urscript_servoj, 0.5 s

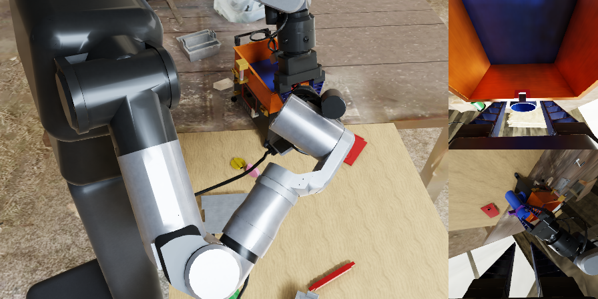R joints -6 -46 -10 -129 -77 63 105, 402 -164 275, 52 64 -56, -37 76 53, 34. L joints -92 26 -77 -54 -75 -66 138, 452 -64 162, -2 -32 -95, 100 -6 0, 64. Camera -108 -718 895, 32 61 -73, 89 -46 0
servoj([-0.0971, -0.8096, -0.1732, -2.2478, -1.3497, 1.0944, 1.8354]) # right
rq_move(171) # right
servoj([-1.5981, 0.4515, -1.3452, -0.9449, -1.3055, -1.1499, 2.4162]) # left
rq_move(98) # left

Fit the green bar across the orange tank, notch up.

servoj([-1.5983, 0.4509, -1.3452, -0.9417, -1.3045, -1.1502, 2.4211]) # left
rq_move(54) # left
